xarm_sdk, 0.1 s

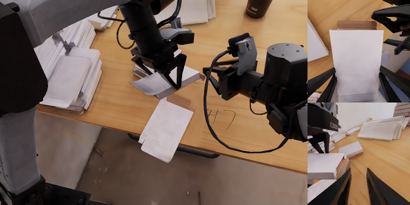R 389 -36 92, 54 75 -37, 73 -64 -24, 36. L 327 74 115, -27 -34 -90, -51 -74 43, 86. Camera 40 -10 558, 43 19 -88, 23 -97 -10
right.set_servo_cartesian([389.2, -35.5, 92.4, -146.8, -63.7, 18.2])
right.set_gripper_position(310)
left.set_servo_cartesian([326.9, 74.0, 114.9, 154.4, 1.3, -35.0])
left.set_gripper_position(744)

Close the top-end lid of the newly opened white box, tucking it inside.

right.set_servo_cartesian([391.7, -39.1, 86.6, -146.9, -63.6, 18.5])
right.set_gripper_position(314)
left.set_servo_cartesian([326.6, 73.8, 114.9, 154.3, 1.3, -35.0])
left.set_gripper_position(721)
